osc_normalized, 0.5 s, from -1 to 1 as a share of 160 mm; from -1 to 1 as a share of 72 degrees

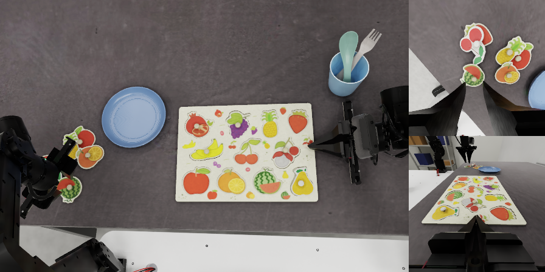R 266 -110 13, -3 93 -37, 100 3 0, 0. L 172 412 45, 5 6 -100, 87 -49 1, 33. Camera -3 1 842, 33 14 -93, 4 -99 -13

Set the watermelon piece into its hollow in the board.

[0.000, 0.000, 0.000, 0.000, 0.000, 0.000, 1.00, 0.002, 0.007, -0.079, -0.006, 0.007, 0.001, 0.49]
